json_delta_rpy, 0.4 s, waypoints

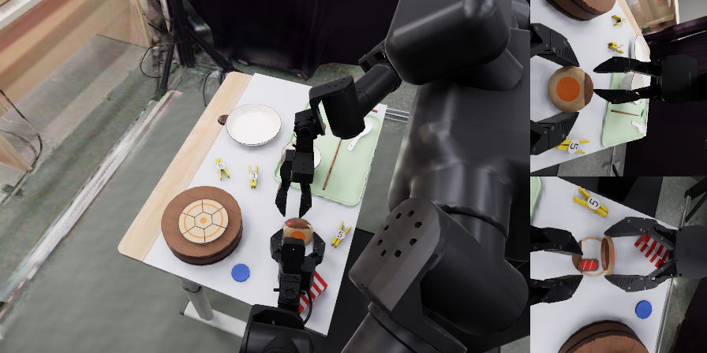R 237 -57 51, -9 34 -94, 97 25 0, 35. L 203 -1 40, 22 -85 -49, -97 -25 0, 77. Camera 128 427 909, 21 -54 -82, -93 -36 0

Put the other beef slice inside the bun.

{"right": {"position": {"x": 11.7, "y": -97.0, "z": 42.3}, "rotation": {"roll": -0.1, "pitch": -0.4, "yaw": -16.2}, "grip": 0.37}, "left": {"grip": 0.66}}
